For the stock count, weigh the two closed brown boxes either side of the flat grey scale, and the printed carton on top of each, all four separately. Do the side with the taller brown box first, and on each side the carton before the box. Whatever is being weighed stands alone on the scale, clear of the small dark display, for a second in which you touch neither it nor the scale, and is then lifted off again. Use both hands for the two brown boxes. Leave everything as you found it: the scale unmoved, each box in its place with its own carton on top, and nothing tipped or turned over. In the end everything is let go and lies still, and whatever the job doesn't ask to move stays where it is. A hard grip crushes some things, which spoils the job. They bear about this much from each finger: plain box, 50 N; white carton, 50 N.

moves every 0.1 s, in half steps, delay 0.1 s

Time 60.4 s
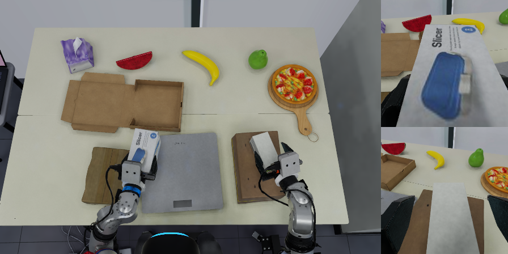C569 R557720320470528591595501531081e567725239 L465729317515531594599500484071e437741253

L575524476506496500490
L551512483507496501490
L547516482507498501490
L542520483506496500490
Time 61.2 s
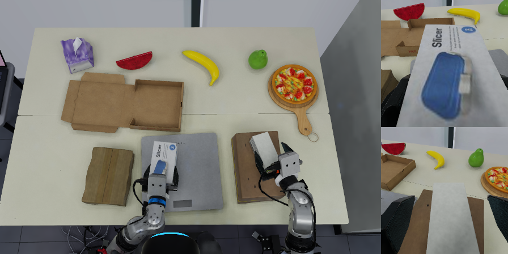C569 R557720320470528591595501531081e567725239 L480741311509531595599501490071e446747247

L520510494
L518506496506502497490
L516504496506502497490
L514498497504502496490
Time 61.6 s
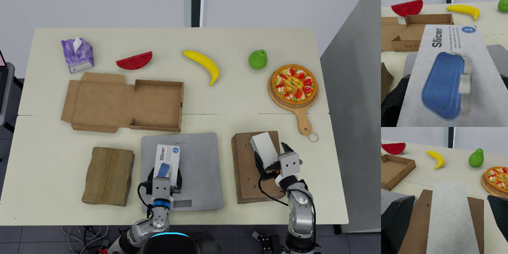C569 R557720320470528591595501531081e567725239 L482744310508530595600502491071e446748245

L513498499504502496490
L508500500
L510498499504504499514
L510496499504504499512
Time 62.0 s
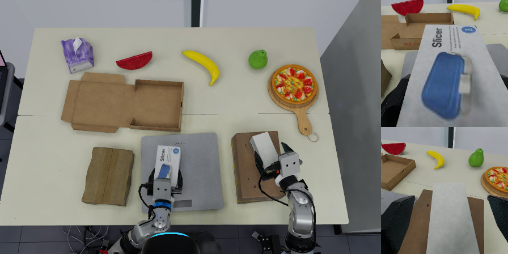C569 R557720320470528591595501531081e567725239 L482746310507530595600501492072e445748244

L510494499501504499509
L510492499
L508492500
L510490499
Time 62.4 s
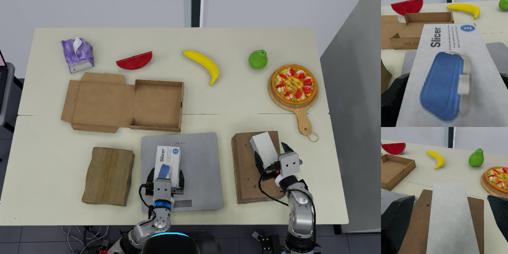C569 R557720320470528591595501531081e567725239 L482746310508530595600502492081e445748243

L508490500
L504494499
L500496500
hold
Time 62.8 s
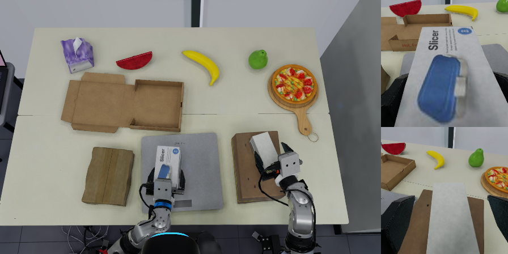C569 R557720320470528591595501531081e567725239 L483745310509529595600501490081e445748244

hold
hold
hold
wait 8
L500500500500500500480
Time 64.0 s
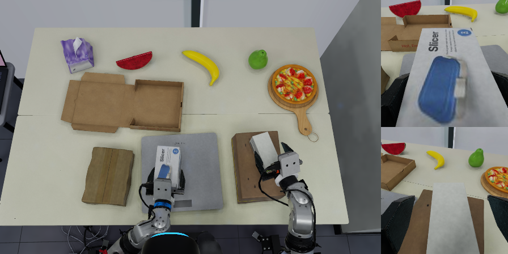C569 R557720320470528591595501531081e567725239 L483745310509529595600500490081e445748244

L500500500500500500480
L501500499500500500488
L501500499500500500490
L500494500500500500490
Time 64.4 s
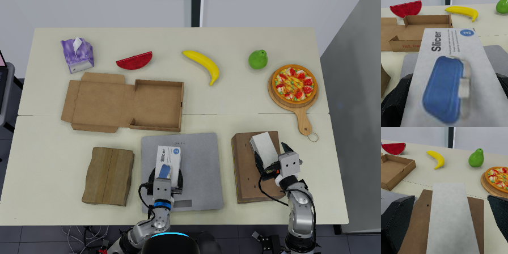C569 R557720320470528591595501531081e567725239 L483745310509529595600501491071e445748244

L500488500500500500490
L487468504
L475448508
L449426517501496499490
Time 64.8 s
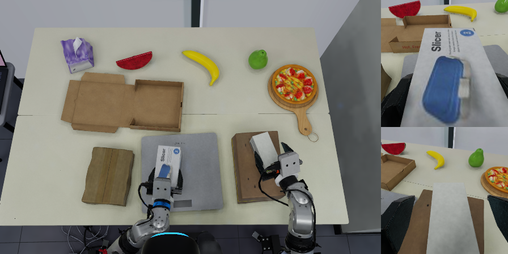C569 R557720320470528591595501531081e567725239 L482742310510529595599501489071e445747246

L433418521501494499490
L424430522
L424448520499496499490e458468534
L424458520499494499490e442464524
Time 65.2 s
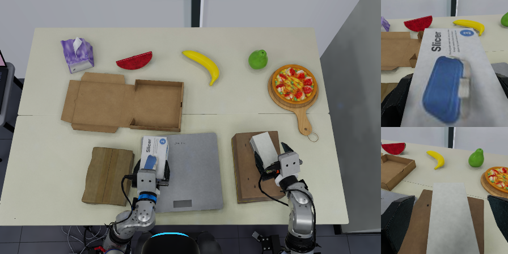C569 R557720320470528591595501531081e567725239 L472729314508528596600501492071e444744253

L449472514499496496490
L449480514499496493490
L436482518500494494490
L415480522500492497490
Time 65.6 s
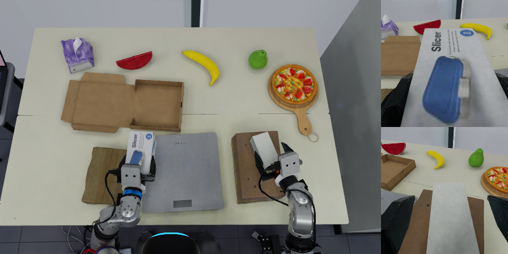C569 R557720320470528591595501531081e567725239 L462725316506528596600501493071e436739255

L412486520500492497490
L408490518500492497490
L404492517500490497490
L426490514503490497490
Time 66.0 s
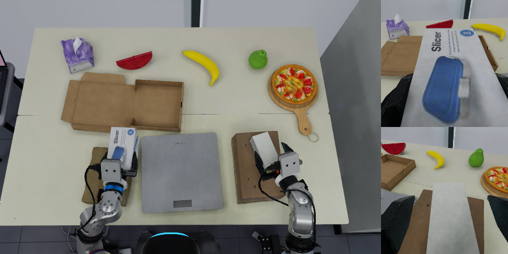C569 R557720320470528591595501531081e567725239 L448724319505530595600501495071e429736251

L428492510503490497490
L422492510503492497490
L401488508504488499490e463472460
L426486508506490497490
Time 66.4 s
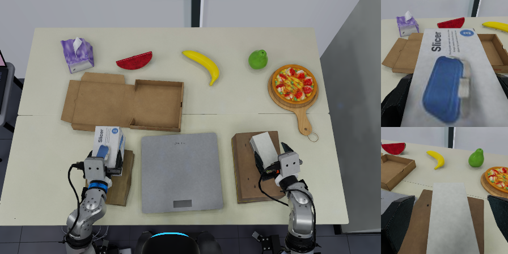C569 R557720320470528591595501531081e567725239 L437725320503532595600500497071e424734246

L426482506507490499490
L422482501507492499490
L400484498506488500490
L425480501507490499490
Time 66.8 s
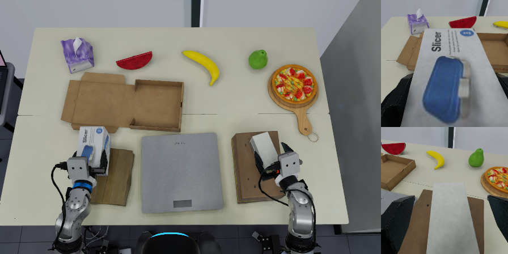C569 R557720320470528591595501531081e567725239 L426726320500532595600500500071e420730241

L424482497508490500490
L419486493508492500490
L400488490507488501490
L426480494508490503490
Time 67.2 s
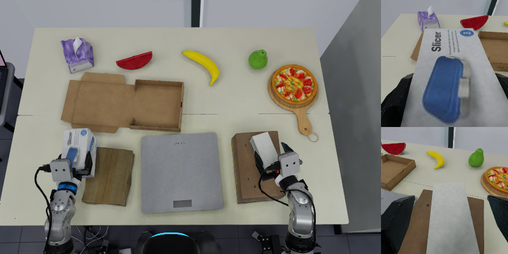C569 R557720320470528591595501531081e567725239 L414727319498533594600498502071e418728237

L428490493508490503490
L425502487508492503490
L408510484507490504490
L414516484507492504490
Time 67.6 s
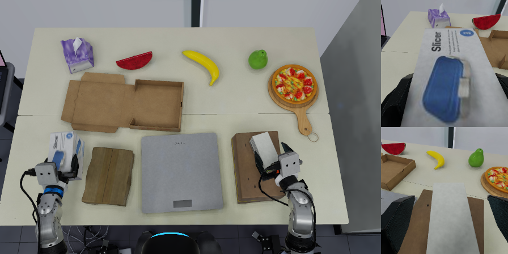C569 R557720320470528591595501531081e567725239 L403731317496532594600497506071e417727234

L418524486507492504490
L422534484507492504490
L442522487506494503490
L451522487504494504490
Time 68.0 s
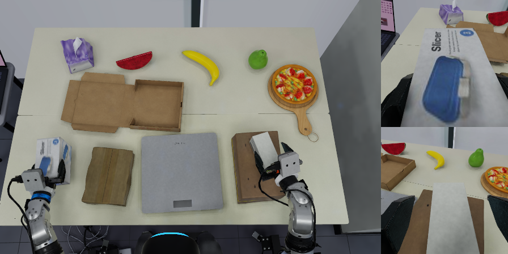C569 R557720320470528591595501531081e567725239 L392738315493531595600497509071e417727232

L458520491506496506490
L456524490506494506490
L462520493504496504490
L472506494504496504490
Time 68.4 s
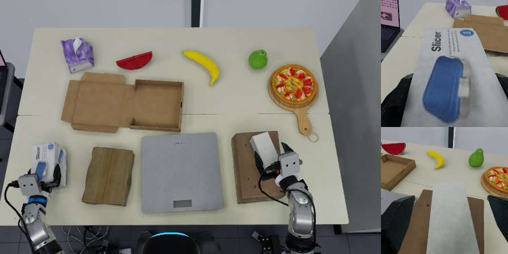C569 R557720320470528591595501531081e567725239 L386745313491531595599497510071e418729233

L476502496504496504490
L480502497506498503490
L480502497506498503490
L483502497506496503490
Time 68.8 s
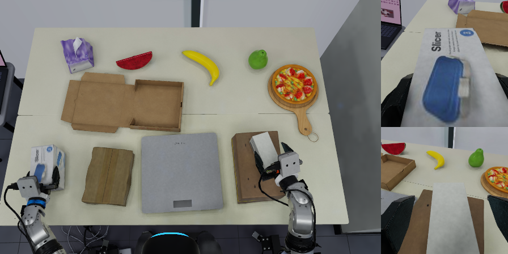C569 R557720320470528591595501531081e567725239 L384748312491531595599497510071e418729235

L483500497504496504490
L484502496
L484504496
L487508496
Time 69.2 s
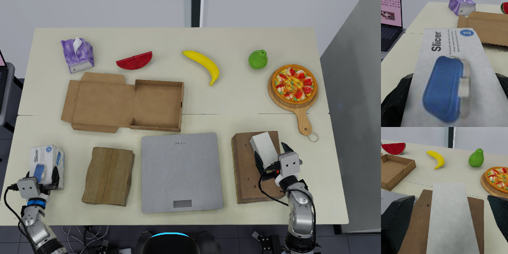C569 R557720320470528591595501531081e567725239 L383749313491529595599498510071e419730236

L490508496
L490508493
L490508493
L490508493
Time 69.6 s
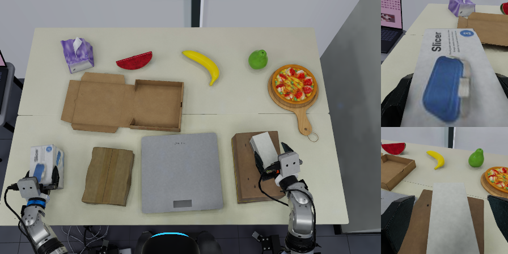C569 R557720320470528591595501531081e567725239 L383749313491527596600499510071e419730236

L490508493
L490506493
L490506493
L490506493
R489498500500498497500 L490506493497496497514
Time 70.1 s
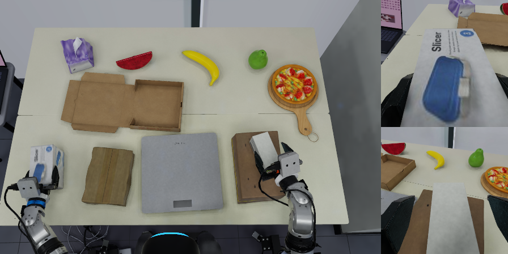C569 R557720320470528591595501531081e567725240 L383749313491527596600499510071e419730236

R476494499499494496500 L492506494
R448494493497486489500 L493502496499498499506
R426496489496480484500 L497486503
R435500489497482486500 L497484503
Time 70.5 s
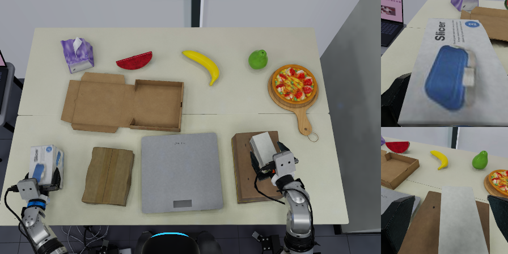C569 R552719319467529590594497535081e567724241 L382752312490530595599497512081e419730236

R434508490494482486500 L497478503
R428514490496480484500 L500472503
R415518486496478482500 L501468504
R441518489496484487500 L501476501
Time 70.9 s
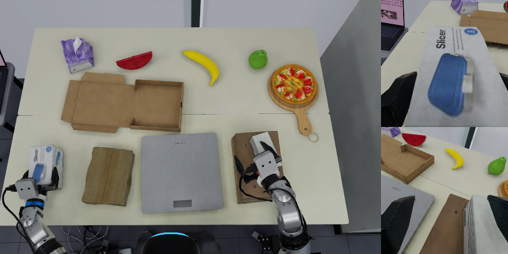C569 R539719318460533585588488546081e567723244 L382749312490529595599499511080e418729236

R441524489494484489487 L501472501501502501500
R434528490494482486487 L504464501500502503500
R419532487494478483493 L504454504500504506500
R441528489494484486500 L506464503
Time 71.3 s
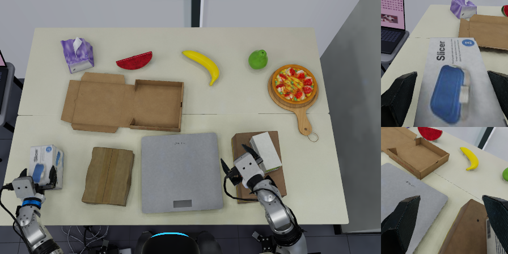C569 R528721316455538581581481555069e566723248 L382744312490529595599500510080e417727235

R441532489493484487489 L507470501500506506500
R432532489494482486489 L508472500500510508500
R419536487494478483493 L511466500500514514500
R442532487494484486500 L510476501500512511500
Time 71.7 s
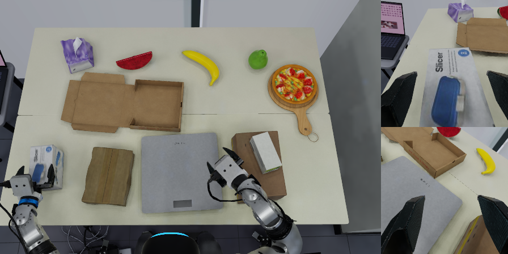C569 R516725315450543575573475564058e564723254 L383739312492530595600505506080e416725234

R442534487494486486489 L511482500500512514500
R435534489494484486489 L514486500500516517500
R419536487494478483494e465494552 L517488497500520523500
R445532490496486484500e477488537 L513492499499516518500
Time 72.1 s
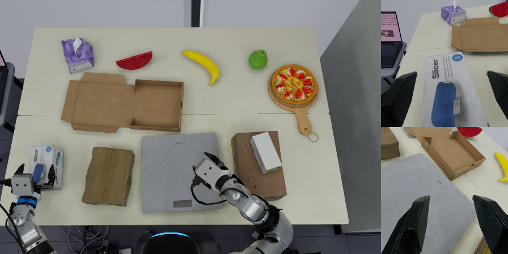C569 R504729313446549568563470572048e559723261 L385736312498529596599513498080e415723233

R443534489493486484490 L511496497497514517500
R432532486493482484490 L513498499499514518500
R421536486493478482494 L514498497499518521500
R448532490496486484500 L511498497500514517500
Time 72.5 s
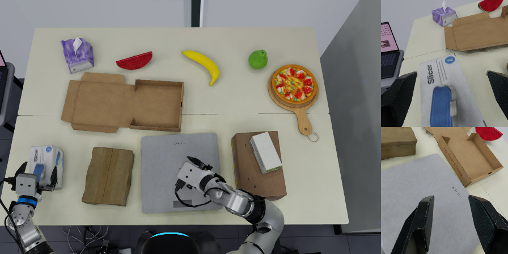C569 R493733311443555561552466579038e553722269 L388735312504530595596524488080e415723232

R448530493497486483500 L511498497497514517488
R438528494500484483500e455480537 L513498496497516520488
R422530493499480482500e442474541 L514498497497518523493
R445528493497486486500 L508500497499514516500
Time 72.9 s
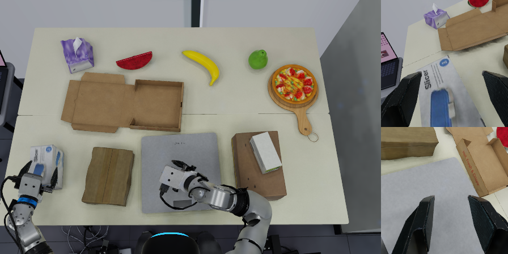C569 R482738309443561555540462583038e544720275 L390735312510531594591535479069e414722232

R441530489494484486500 L511502497499514516491
R436530490496484484500 L511500497499516518491
R419530490499480482500 L516498499499518521494
R445524496500486486500 L510498499499512516500
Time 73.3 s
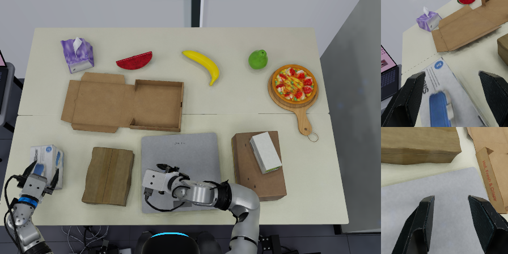C569 R471743307443568546527462589037e535717280 L392735311515534593585544470061e414721233

R446526497500486486500 L513500499499516518491
R439528496500484486500 L517502497499520524491
R438522494501484487500 L514504497497520523494
R456518499501490490500 L517508497497522525490
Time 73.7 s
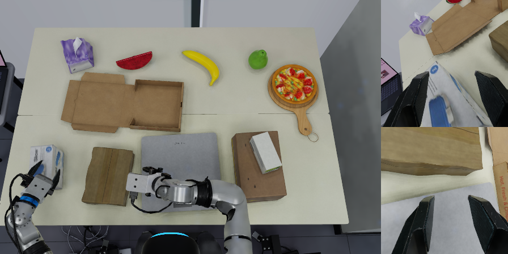C569 R460747305445573540515461591037e525714282 L395735311521537591575553461052e414720234

R467514501501492493500 L518510496499526530491
R476506499501494496500 L523516494497530534487
R486500503 L525518494497530537491
R493496501 L525522494496530535491
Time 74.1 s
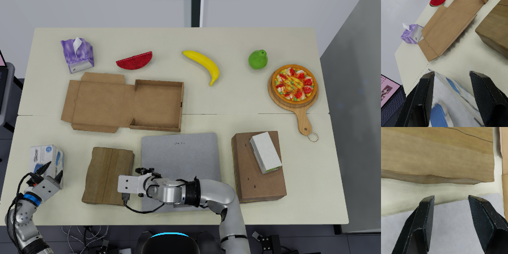C569 R456750305447576537510462592037e520713282 L399737311528542586558565450038e414720236

R492492500 L525522494496530535495
R492492500 L524522496496530535500
R492492500 L524524493494530537500
R493494499 L523526494496528535500
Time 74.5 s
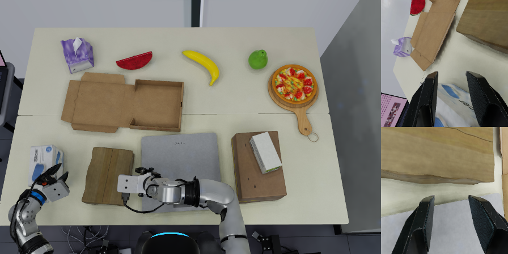C569 R456750305447576538509461592037e520712282 L404741310534550580532573440032e414719238

R496496499 L520524494497526531500
L514520497499520524500
L508518497500516517500
L507516499499512513500
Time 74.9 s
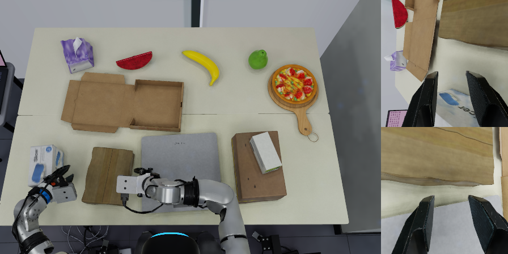C569 R455750305447576538509461592037e519712282 L407745309536558573509576436032e414718240

L507516499499510513500
L508516497497508511500
L508512500499508510500
L507512499500508508500
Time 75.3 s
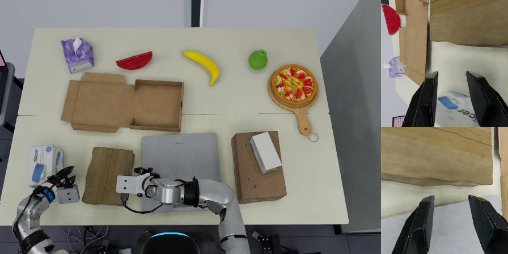C569 R455750305447576538509460591037e519712282 L408748309536561570499576435032e414718241

L503508500501506504500
hold
hold
hold
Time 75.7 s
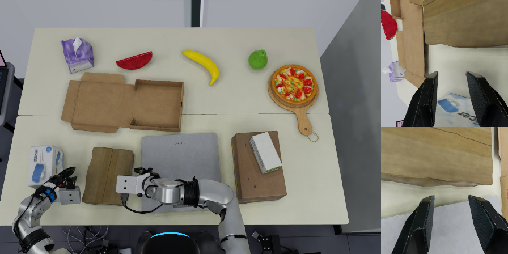C569 R455750305447576538509460591037e519712282 L409749309536563569493575435032e414718242

hold
hold
hold
hold
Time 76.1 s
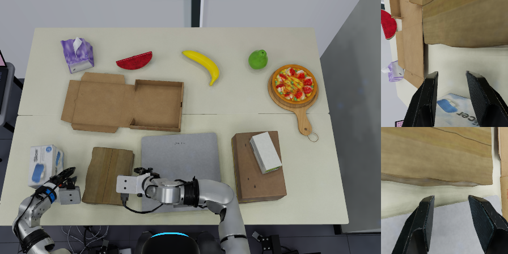C569 R455750305447576538509460591037e519712282 L409749309536563569494575435032e414718242

hold
hold
hold
R499508501 L503512503
R499516501 L506526506499504499500
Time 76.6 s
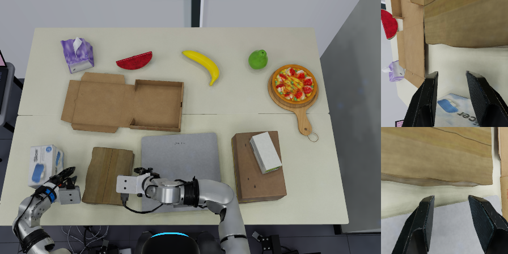C569 R455750305447576538509460591037e519712282 L409749309536562570495576435032e414718243

R493532504500502500500 L513548501497510497500
R490542504 L516560496496512496500
R489542506500504500500 L517566486492512494500
R493528504 L511552483489510497500
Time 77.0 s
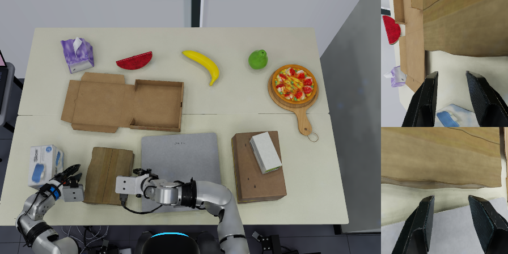C569 R453754305446575538510461591037e518714281 L412753312541558570495579438032e416719249

R489520506 L514540480490508499500
R484514504 L520530483490508499500
R482514504 L523522489493506499500
R483510503 L520518492494504500500
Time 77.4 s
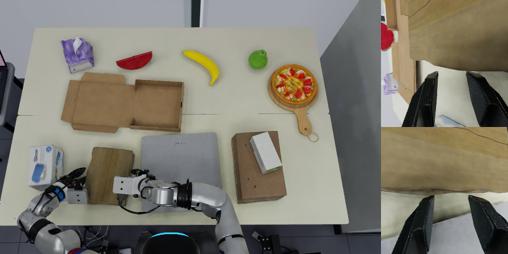C569 R451757306447575539511461591037e515716280 L414759310545559567494577436032e417718253

R487508504 L520510494499504499500
R482502499 L525502500
R475498497 L531498500501506499500
R470494496 L537498500501508499500
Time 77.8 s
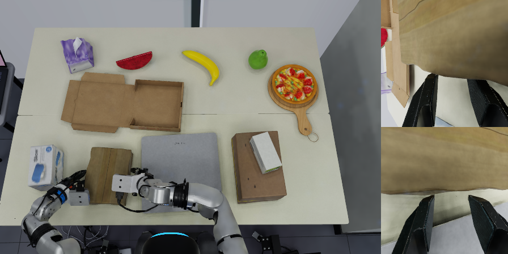C569 R451759308450577540512460591037e513716279 L414761309543561567495575434031e417722248

R469492491500494506500 L537496500503510497500
R470490487500492508500 L537498500504514496500
R469488483501490510500 L535500499503514494500
R468488482500490511500 L534502497501514496500
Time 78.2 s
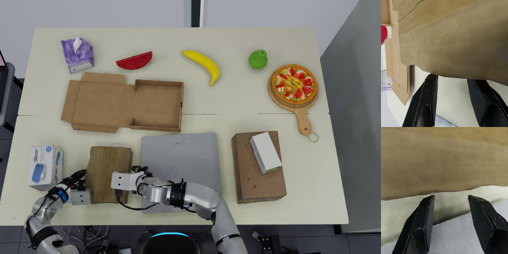C569 R451760309454578542513460591037e511715279 L415760309541562567496575434031e416723244

R466488480500490511500 L534502497501514496500
R466488480500490511500 L534500497501514496500
R466488480500490511500 L533502496503514494500
R466488480500490511500 L533502496503514494500
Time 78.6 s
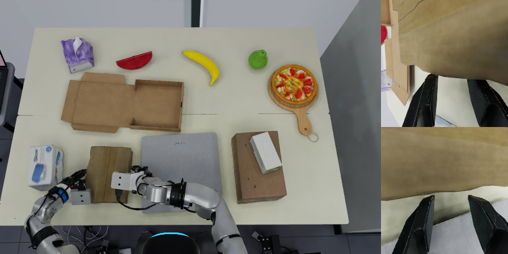C569 R451760309454578542513459590037e511715279 L415760310541562567496575434031e417723245

R466488480500490511500 L533502496503514494500
R466488480500490511500 L534500497501514496500
R468488479500490511500 L534500497503514497500
R466478480500490511500 L534492497503514497500
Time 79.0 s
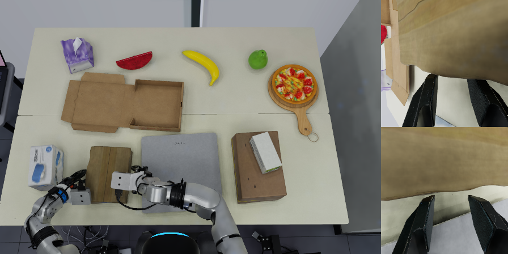C569 R451760309454578542514459590037e511715279 L415761309541562567496575434031e416723244

R465470479499488510500 L533484496504514496500
R462446479497488511500 L530460496503514494500
R459426479499488513500 L525440497504514496500
R475420483499488516500 L541434499504514496500
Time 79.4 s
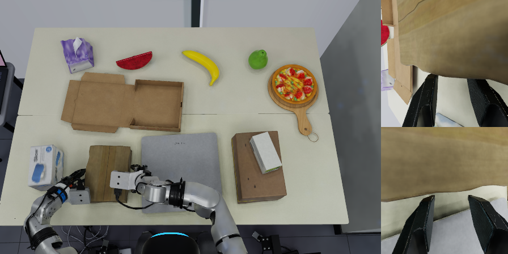C569 R451756310455579542513459590037e511713280 L415757309541562567497575434031e416722243

R492422486499488516500 L558438502503514494500
R516442490497484514500 L583456507503512494500
R533456496500482511500 L599470509504510493500
R527470493500480514500 L595482507506510494500
